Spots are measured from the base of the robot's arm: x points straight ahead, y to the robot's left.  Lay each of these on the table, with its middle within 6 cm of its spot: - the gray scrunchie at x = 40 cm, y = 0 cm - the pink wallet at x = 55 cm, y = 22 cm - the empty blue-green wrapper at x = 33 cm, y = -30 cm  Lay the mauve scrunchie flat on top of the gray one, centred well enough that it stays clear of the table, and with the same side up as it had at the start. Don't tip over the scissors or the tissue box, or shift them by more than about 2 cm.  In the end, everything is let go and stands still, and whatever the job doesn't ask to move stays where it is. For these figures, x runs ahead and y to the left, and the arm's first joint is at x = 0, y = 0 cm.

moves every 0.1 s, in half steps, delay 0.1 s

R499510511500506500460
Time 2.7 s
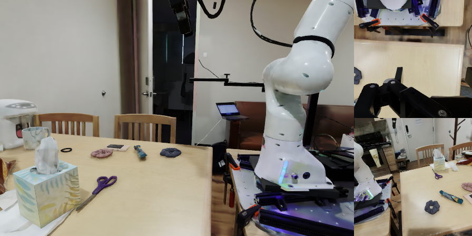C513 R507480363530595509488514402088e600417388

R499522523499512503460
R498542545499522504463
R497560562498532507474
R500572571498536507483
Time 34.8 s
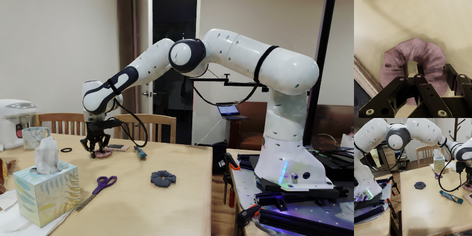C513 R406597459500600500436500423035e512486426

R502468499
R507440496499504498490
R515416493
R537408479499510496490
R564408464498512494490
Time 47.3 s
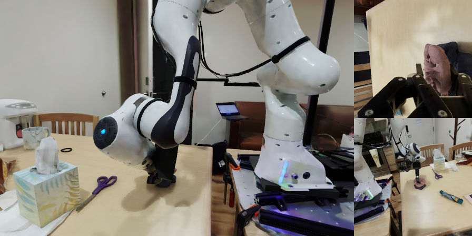C513 R492584407532562572486578439038e529441383

R486498456503504495500
R486500456502504493500
R491504467504504492500
R492506469504506492500
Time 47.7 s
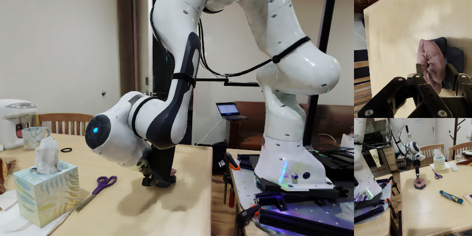C513 R489583402531562572485578439038e530441381

R495506472504506492500
R495506472502506493500
R496506474502506493500
R496506474502506493500
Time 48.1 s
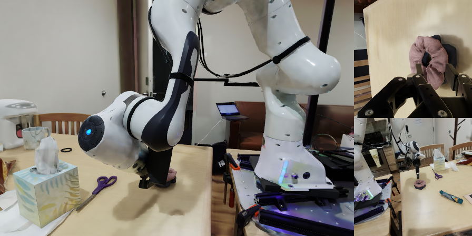C513 R487582399531562572485578439038e529442380

R496506476502506493500
R496506474501506491500
R498506475503506491500
R500508481503504491500
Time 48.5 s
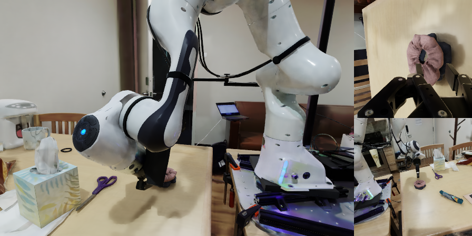C513 R486582396531562572485578439038e529443379

R504508486501504491500
R505510490501504491500
R506508492501506491500
R506508492501506491500
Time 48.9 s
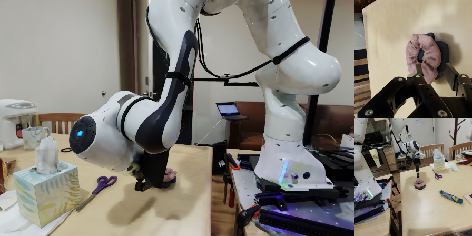C513 R486582395531562572485578440038e528444378

R504508492502504493500
R501508496
R499504498
hold
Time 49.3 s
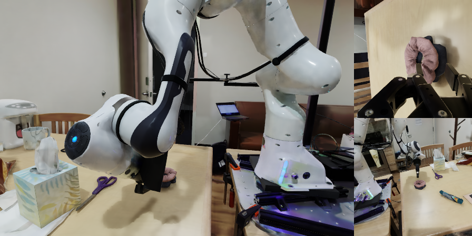C513 R486583394535560572486579441038e527446378

hold
hold
hold
R503498501
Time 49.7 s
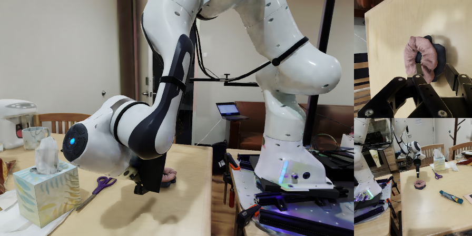C513 R486583394535560572486579441038e526446378

R503498501
R503498501
R503498501
R503498501
R503482501
R503468501
R496452518493506504500
R490442535487510506500
R484450560480518511530
R481464576477522512530
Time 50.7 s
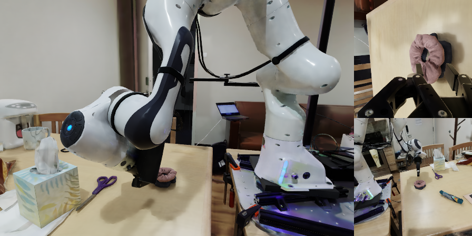C513 R484576397537563569482577439042e529442382

R477484583474524517526
R475498584473522520517
R474506582473522521507
R473508576473522521500
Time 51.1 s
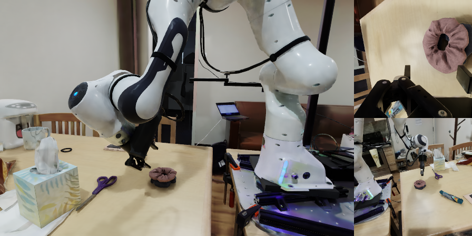C513 R480574409541572557470569434068e532438390

R472506575473522521500
R470504575476522523500
R468504576477522525500
R468504576478522524500
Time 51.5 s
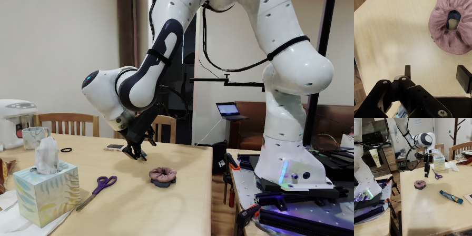C513 R475574422540581542455557431067e534436398

R466504576479524526500
R464504575479524526500
R462504576482524527500
R459502579483522527500
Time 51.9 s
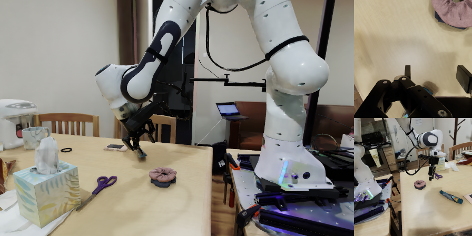C513 R471575435534590525438542434067e536435406

R457502580484522528500
R455502580486522528500
R454504583486524528500
R454506583486524528500
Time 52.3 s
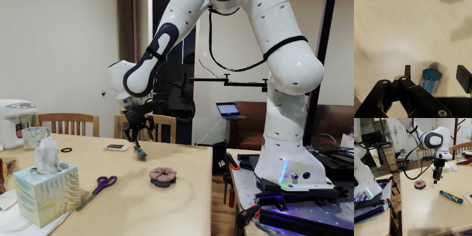C513 R467574446526595515427530439067e538435412

R452512583488524527500
R453518581490522527500
R461522561494516521500
R464528550496512518500
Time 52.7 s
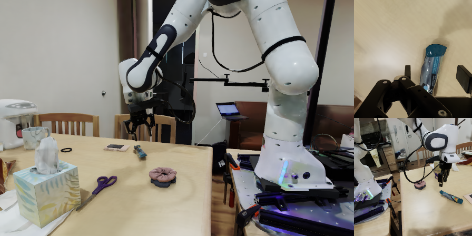C513 R462573458515599506416516447067e539435417

R466530538497510516500
R467532534497510516500
R468530532496508514500
R473528528497506511500
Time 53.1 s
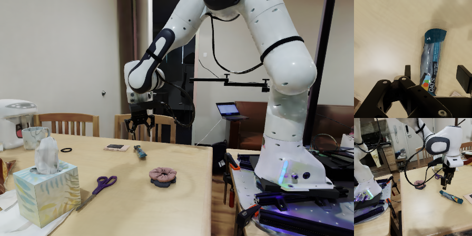C513 R459575464508600503412509453067e538437421

R476528523497506511500
R478530518499506509500
R481532513499504509500
R481532513499504509500
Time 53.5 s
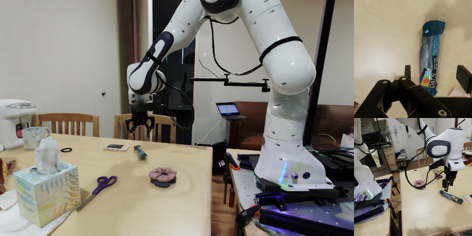C513 R458577467505600501410504456067e537439423

R482532510499504509500
R484526509501502508500
R486520509500502506500
R487516506
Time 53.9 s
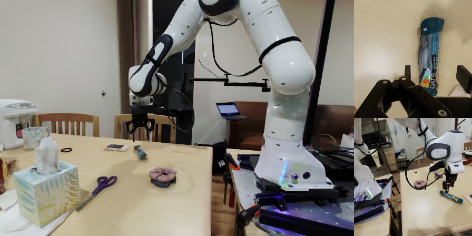C513 R457579468502600500409502458067e537440424

R487514504
R487514506
R487514506
R491514505
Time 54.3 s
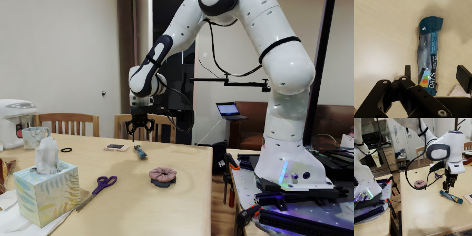C513 R457580468501600500409501458067e537440425

R493510504
R496506501
hold
hold
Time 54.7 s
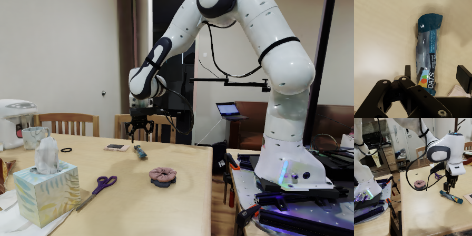C513 R456582468500600500409500458067e536442425

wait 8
R503510501
R503520503
R506538504
R504552507
R503558508
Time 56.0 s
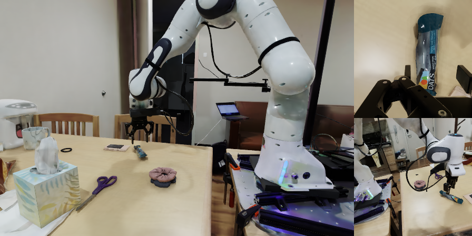C513 R456584468500600500409500458067e535443426

R500556506
R498540507
R496532508
R494526508
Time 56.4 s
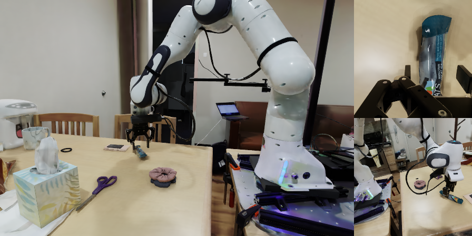C513 R457591468501600499409500458067e532446428

R494526508
R494522508
R494524508
R494524508
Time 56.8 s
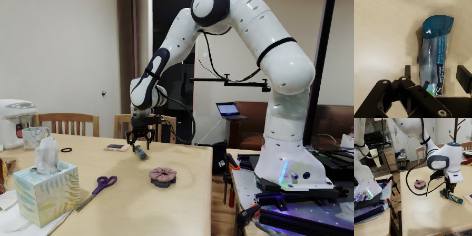C513 R457593468500600499409500458067e531447428

R494526508
R496524508
R496518508
R496512508
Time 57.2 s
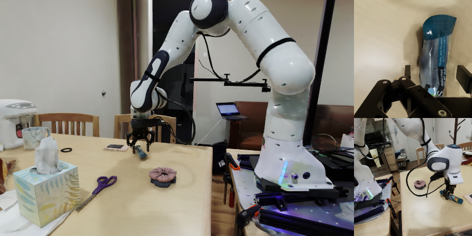C513 R457595468500600499409500458067e531449429

R494508508
R494508508
R496508508
R500506506
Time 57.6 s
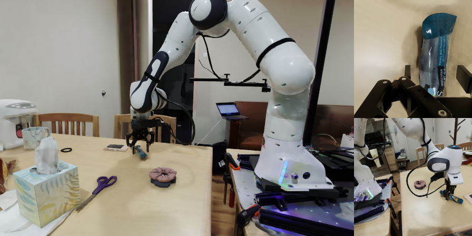C513 R456596469500600499409500458067e530450429

R499504504502498499460
R499502503502498499460
R498500501502500499460
R500498500502500499460
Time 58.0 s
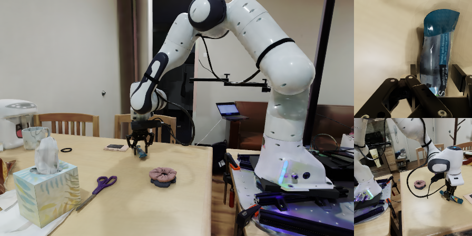C513 R456597469500600500409500458049e530450429

R500498500502500499460
R502498499502500499464
R501498497502500499464
R501482497500500500464
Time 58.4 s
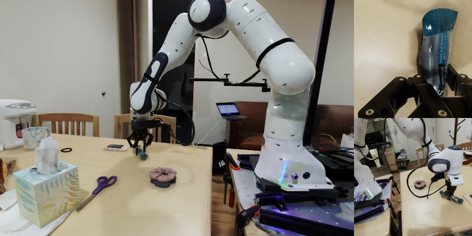C513 R456597469500600500409500458036e530450429

R501466497
R508440499500494500490
R517414501499490498490
R545408502499482496490
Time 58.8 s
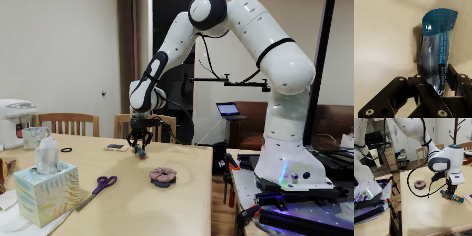C513 R454594470499600501410499457036e530449429

R574410501498476494490
R604432503498472494490
R624452505498468494490
R630466503496468495490
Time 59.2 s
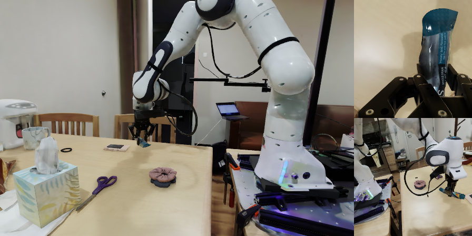C513 R460584473498600502415499447036e536442427

R627476502497468497490
R619478503499466498490
R614480500500466500490
R612480501500466500490
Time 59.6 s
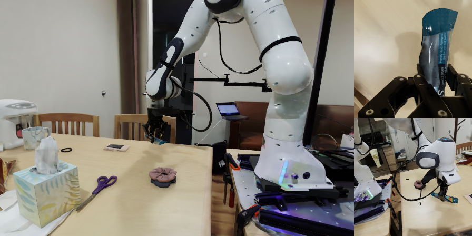C513 R476583476501600500424501435036e544436428

R610480502501466502490
R608480502501468502490
R609480504501466502490
R609480504501466502490
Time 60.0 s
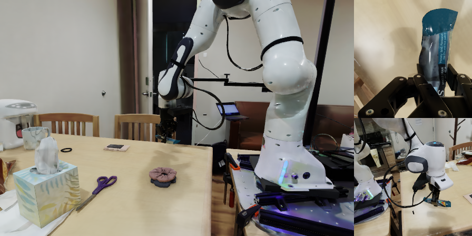C513 R491583479501600500435500424036e551432429

R604482503503466501490
R600488503503468501490
R593494501503470501490
R580506499503472501490
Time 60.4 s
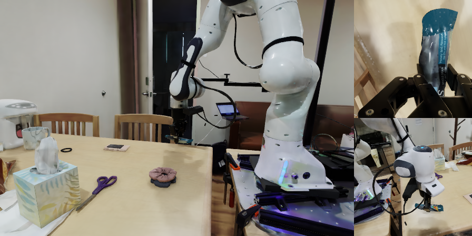C513 R507584482501600500449500414036e557430430

R570516500501472502490
R552526498501474502490
R537532496501478502490
R520528496501482502490
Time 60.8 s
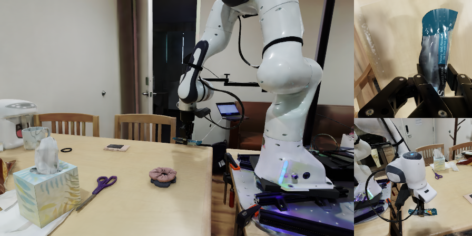C513 R515587482501600500458500409036e559430432

R511528494501488502490
R505526496501490502490
R503524497501492502490
R504518499500494500490
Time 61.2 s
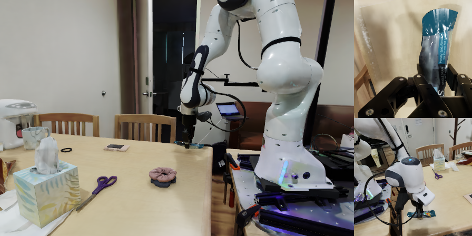C513 R517591482500600500463500407036e558432435

R503516501
R502514506
R501516508
R501518508
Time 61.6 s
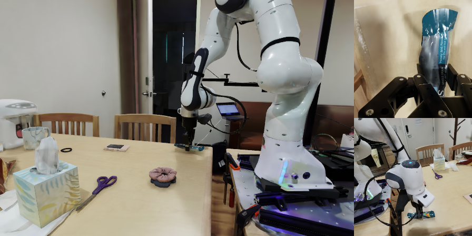C513 R517594481501600499464500407036e557433437

R500512506
R498508507
R497502505
R497498505
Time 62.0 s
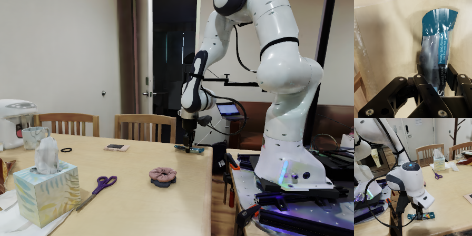C513 R518596481501600499464499407036e556435438

R497498505
R497498505
R499498504
hold
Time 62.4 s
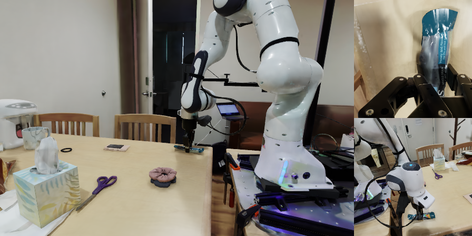C513 R517596481501600500465500406036e556435438

hold
hold
hold
R500498500501502502532
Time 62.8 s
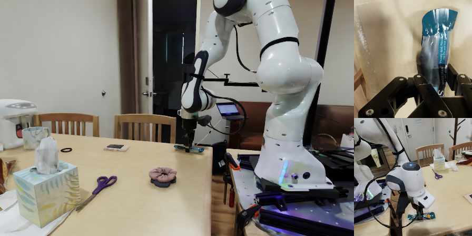C513 R518596482501600500466500406036e556435438

R497498499501502502532
R499498496500500500532
R498498494500500500524
R498482494500500500515
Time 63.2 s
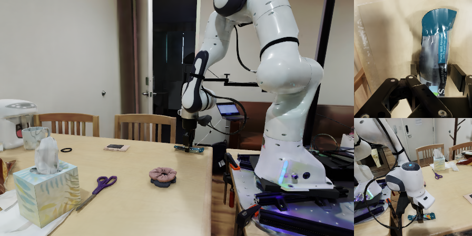C513 R518596482500600500465500406058e557435438

R498468494500500500505
R496440495
R496414495
R481408494497496499521
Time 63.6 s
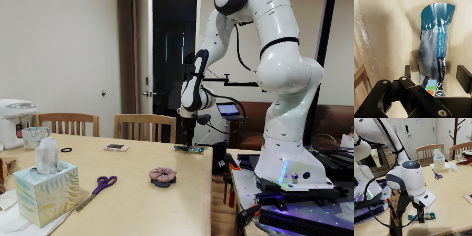C513 R516593483499600501465501406067e558434437

R463410491497496497521
R441432488497494497517
R423454490495494497508
R415472490495496497500
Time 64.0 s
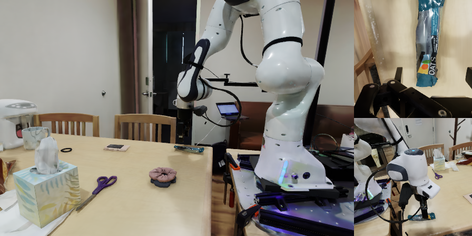C513 R509583484499600503468502405088e561429431

R409486492494496496500
R403494494494496496500
R402502497494496496500
R401506499494496496500
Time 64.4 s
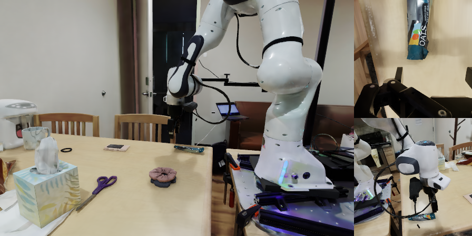C513 R496579483498600503471502404088e557430430

R401508501494496496500
R404508502494494496500
R402508503494494496500
R400508504496494495500
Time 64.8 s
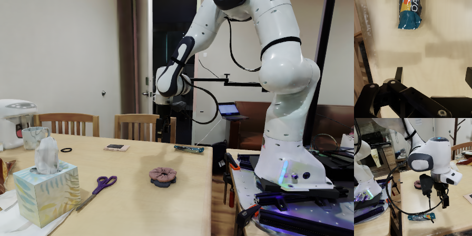C513 R480579484498600502474501403088e551435433

R402508503496494495500
R401510501496494493500
R401510501496494493500
R402510503497494492500
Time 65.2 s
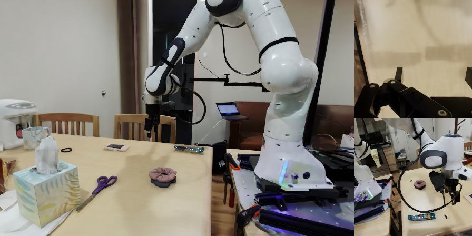C513 R468579484497600502477501403088e545439434

R402510503498494494500
R400510504498492494500
R402510503498492494500
R402510503497494492500
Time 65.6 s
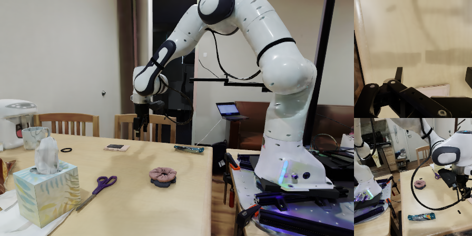C513 R453579485497600502480501402088e539446436

R399512502497494492500
R401512501496494493500
R401514501496492495500
R406516502498492494500
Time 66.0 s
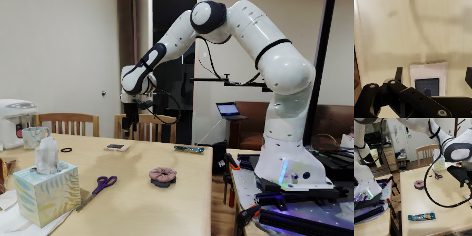C513 R439579486498600501482501402088e532454437

R429516500498494494500
R439522499498494494500
R449524498498494494500
R455526498498494494500
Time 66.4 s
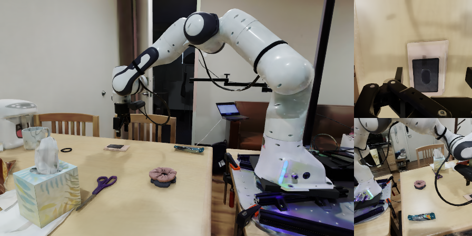C513 R428580487497600501484501401088e527463438

R461524496497494492500
R468520494497494492500
R476520491498494494500
R482522491498494494500
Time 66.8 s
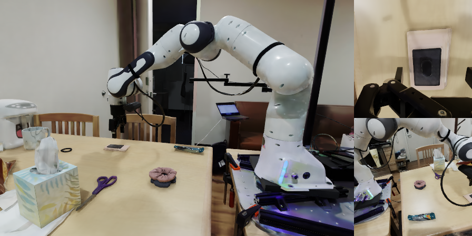C513 R423582487498600501485501401088e523469438

R490524489498494494500
R492526490498494494500
R494526487497494492500
R496520487497494492500
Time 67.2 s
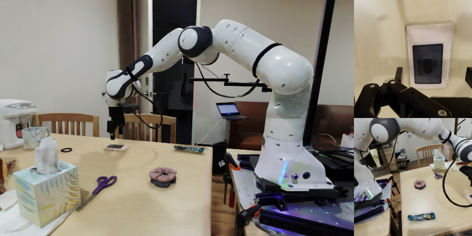C513 R421584488497600501485501401088e522473438

R498514488498494494500
R500508487498494494500
R502506487498494494500
R502506487498494494500
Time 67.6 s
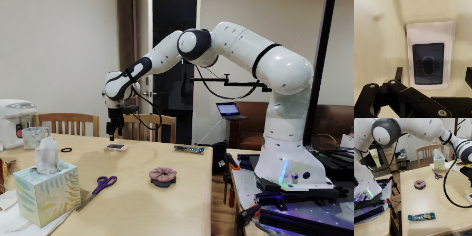C513 R420586488497600501485501401088e521475438

R504506486498494494500
R503506489498494494500
R502504493499496496500
hold
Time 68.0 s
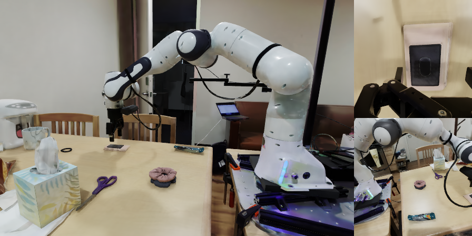C513 R420586486499600500487500401088e521476438

hold
hold
hold
hold
